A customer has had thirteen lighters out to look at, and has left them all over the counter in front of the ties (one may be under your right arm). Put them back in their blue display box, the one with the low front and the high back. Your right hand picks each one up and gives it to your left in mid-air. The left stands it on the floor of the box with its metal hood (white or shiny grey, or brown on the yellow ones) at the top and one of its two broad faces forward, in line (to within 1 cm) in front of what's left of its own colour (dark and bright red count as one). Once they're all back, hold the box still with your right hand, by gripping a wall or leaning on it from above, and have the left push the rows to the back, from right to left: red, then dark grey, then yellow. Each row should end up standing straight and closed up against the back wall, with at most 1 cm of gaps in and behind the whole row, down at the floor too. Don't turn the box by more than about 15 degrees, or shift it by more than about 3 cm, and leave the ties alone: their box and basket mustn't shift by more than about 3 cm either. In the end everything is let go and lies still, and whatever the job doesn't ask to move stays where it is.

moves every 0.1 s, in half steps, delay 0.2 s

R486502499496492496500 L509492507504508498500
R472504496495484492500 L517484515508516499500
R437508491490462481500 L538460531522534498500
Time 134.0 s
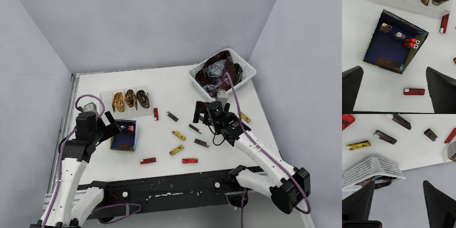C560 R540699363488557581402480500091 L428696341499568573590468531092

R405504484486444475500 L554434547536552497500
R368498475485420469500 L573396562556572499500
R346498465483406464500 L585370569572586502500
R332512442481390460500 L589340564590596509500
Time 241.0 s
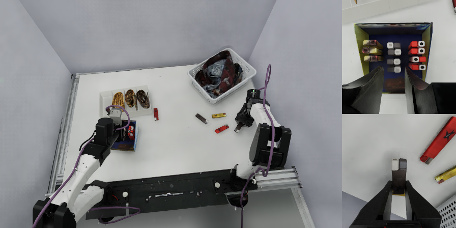C560 R591728367519593533421494561023 L434714349508560579600496492030

R346414449504508550490 L498496500
R338412446503510556490 L498496500
R330410444497512564490 L498496500
R326406443494512568490 L498496500
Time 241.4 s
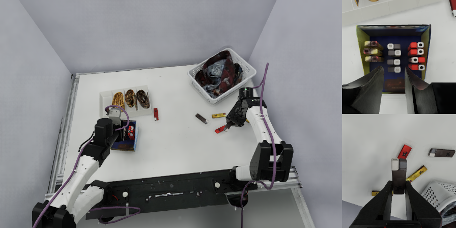C560 R570718360501594535423478560023 L434714349509560580600496492030

R326406449486512571490 L500494500
R325408453478512570490 L500494500
R326412467468512570490 L526480502506516500500
R325418479462510567490 L550464504510532503500
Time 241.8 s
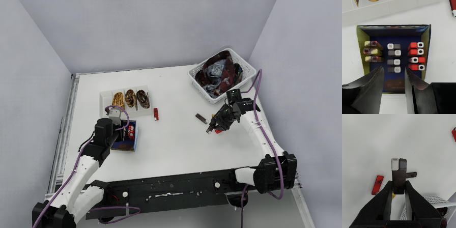C560 R545708353474592530434461564023 L434714349509560580600496492030

R326434491455508562490 L594436504520560506536
R329446500451506558490 L628410503527582510536
R333454508453506552490 L653380495541600511527
R336456514456504548490 L664364484549610512500
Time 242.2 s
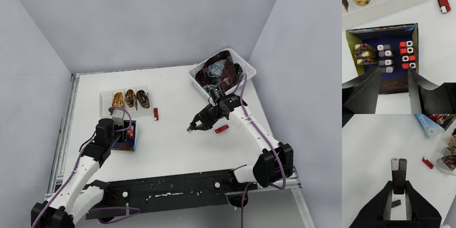C560 R521703350452587511445460574023 L443711349523557579596498473065

R350464516460502543490 L655368467553608510500
R364468515465502539490 L648370456555604509500
R393472513471502534490 L624396462550584506500
R411470511478500528490 L605416471542568503500
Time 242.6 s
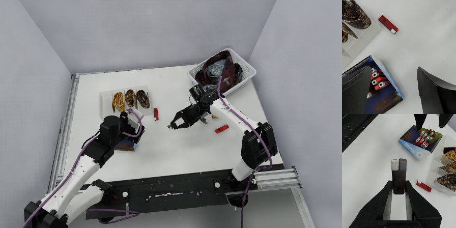C560 R499705351439579493452471582023 L465695346559544568571511430066

R439462507488500525490 L579456497530544501500
R459458507494498520490 L563486517520526500500
R476456502499498518490 L546496524514514499500
R482460500501498514490 L536496521512508497500
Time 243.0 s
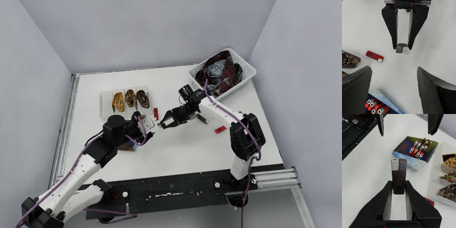C560 R490707353434574486454476586023 L477689344575537555550523417066

R484464501501498512490 L525490510510506497500
R484464499501498512490 L518488505508506497500
R486468499501498510490 L512492503506504499500
R490474497501498508490 L510498503
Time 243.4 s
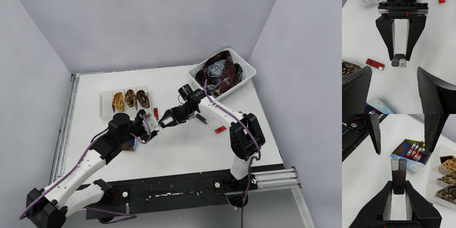C560 R489705353432572486455475586023 L480689346576534555549525416066

R496484498 L510498501
R500492498 L510500501
R500494500 L508502501
R502496500 L506502499
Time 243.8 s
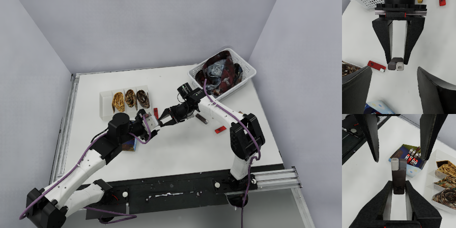C560 R488703353430570485455474586023 L481688347577533555549526417066

R502496500
R502496500
R502496500
R502496500
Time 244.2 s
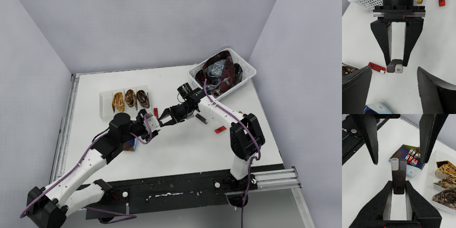C560 R488702353430570485456474586023 L481688347577533555548526416066

R502496500
hold
hold
hold
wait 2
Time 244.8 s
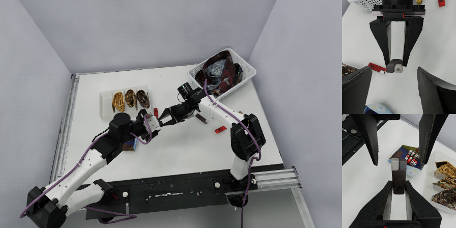C560 R488702353430570486456473585023 L481688347577533554548526416066

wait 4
L500498500500500500460
L500500500500500500460
L500500500500500500460
L500500500500500500484
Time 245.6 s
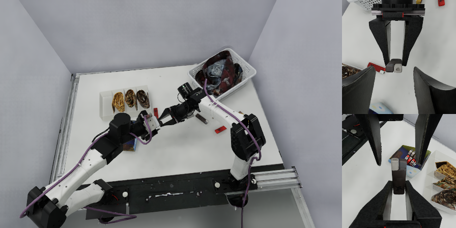C560 R488702353430570486456473585023 L481689347577533554548526416028

L500500500500500500489
L500498500500500500490
L500500500500500500491
L500500500500500500491
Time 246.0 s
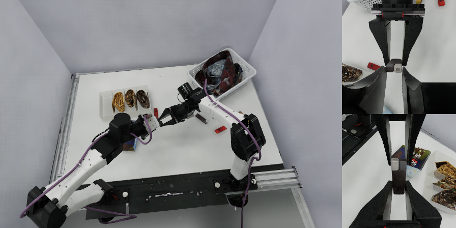C560 R488702353430570486456473585023 L481689347577533554548526416023

R500502500500500500519
R500502500500500500519
R500502500500500500516
hold
hold
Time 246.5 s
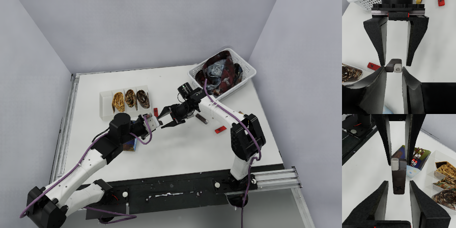C560 R488702353430570486456473585041 L481689347577533554548526416023

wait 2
R510494503
R518486505
R538474503500500496500 L496500502498498500490
R556462503502502494500 L492500503496494502490
R577466494507506487500 L461506513484478501490
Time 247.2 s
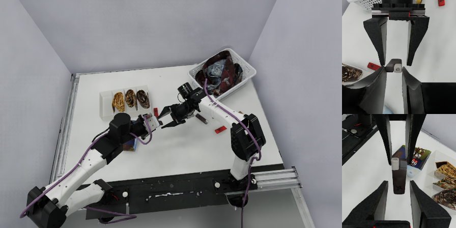C560 R489701353430570485455473586041 L481689347577533554548526416023

R592478484512508479500 L432512522472460502490
R612506475515512465500 L387514529456434502490
R631540469514514453500 L351508532448412502490
R655576473511518439500 L326498516444396499490
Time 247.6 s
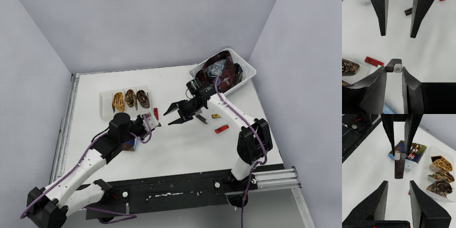C560 R500694354433574496459467585041 L476693348571541558555519419023

R668594480512520431500 L314500496444388497490
R679604497510518423500 L320514473446388497490
R686610508509516418500 L329524460448392498490
R687610522503512418500 L363536458458410500490
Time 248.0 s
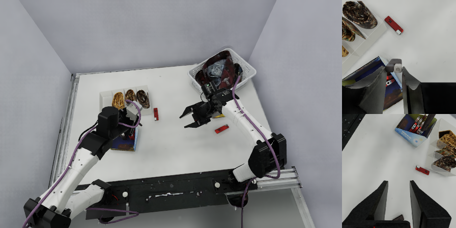C560 R521701352455588511461469587041 L452692350539556573587503451023

R688610528497508419500 L391542465468428501490
R678604527490504425500 L432536476482452500490
R671604524484502428500 L457530488490470501490
R643608514481500440500 L473524492494480501490
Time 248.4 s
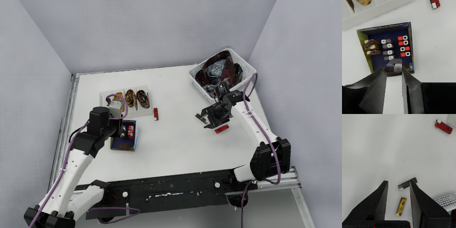C560 R546711359487597519460477589041 L437697346513569571599497484022

R620608510482498450500 L478514496498484502490
R582598503485496465500 L480506498500486502490
R554590499488496475500 L482502500500488502490
R533568495491496483500 L484498501502488502490
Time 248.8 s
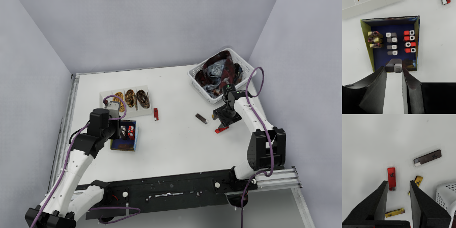C560 R563724362510599513459493591041 L436700344510571570599497488022

R523552492493496487500 L484496503502488502490
R519536492493498491500 L486498501502490502490
R517530487493498491500 L490498501500494500490
R517530483489500491500 L492498501
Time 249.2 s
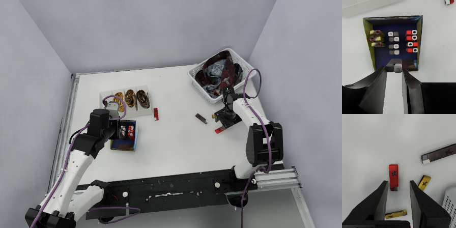C560 R565729364514598514457493590041 L434700344508571570600498492022

R518530479489500491500 L496500500
R516530479489500493500
R514526481489500493500 L504500498
R511516487492500495500 L504500498
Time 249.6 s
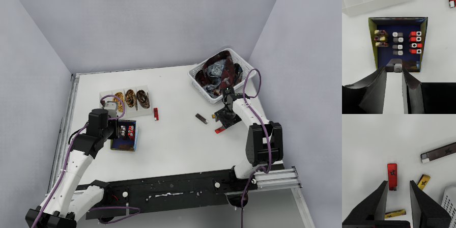C560 R565731363515598513456495590041 L433700345506571571600498494022

R506506495 L504500498
R502500496 L504500498
hold
hold
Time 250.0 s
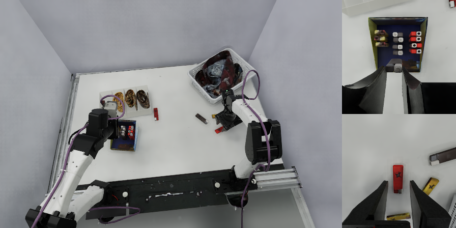C560 R567733362517598510456499590041 L433700345506571571600498494022

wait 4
R498504500 L502514504
R498510500 L501530506
R498524502 L501560508
R498536506 L503588510
R497546508 L503598512
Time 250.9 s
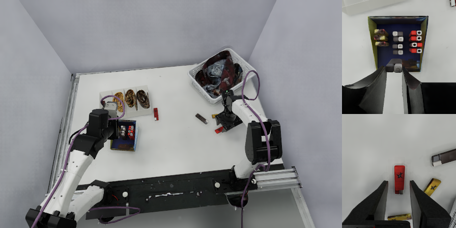C560 R567734361517598509456500590041 L433703344506572569600498494022

R497552510 L505592516506500499490
R497544512 L504564522510500499490
R497534516 L506544525512500499490
R497520516 L506520525514500497490
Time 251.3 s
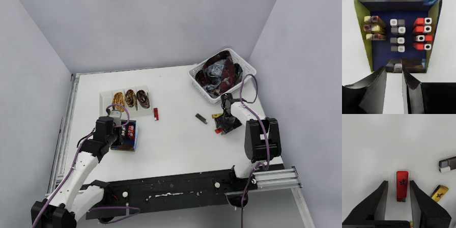C560 R567741360518598507456501590041 L433720342505575566600499494022

R497512514 L506512521512500497490
R497508510 L505508516508500499490
R497506508 L503504512506500499490
R498506506 L503506508
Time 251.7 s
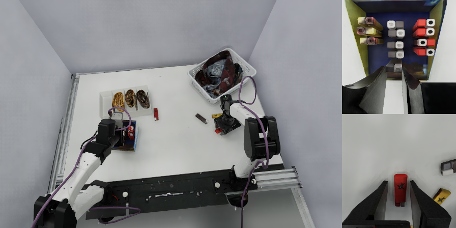C560 R567743361517598509456499590041 L433722344506572569600498494022

R498506504 L501506506
R498504504 L502506504
R498502504 L502506504
R498502504 L502506502
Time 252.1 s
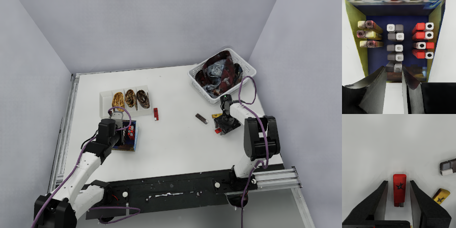C560 R567743361517598510456499590041 L433722345506572570600498494022

R498502504 L502504502
R498502504
R498502502
R498502504
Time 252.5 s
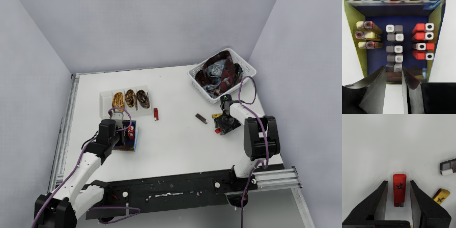C560 R567743361517598510456499590041 L433723345506571570600498494022

R498502504
R498502502
R498502504500500502471 L498506498498500500514
R498502502500500502471 L498510498496500502508
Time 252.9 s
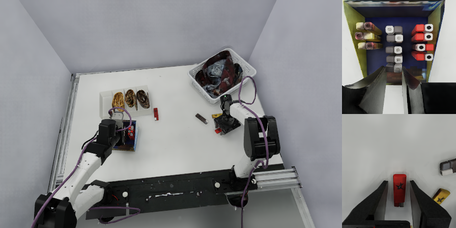C560 R567743361517598510456499590041 L434723345506571570600498493022

R498502504500500502479 L498510498496500502506
R498502506502502502490 L498506498
R498502506502502502490
R498502506502502502490
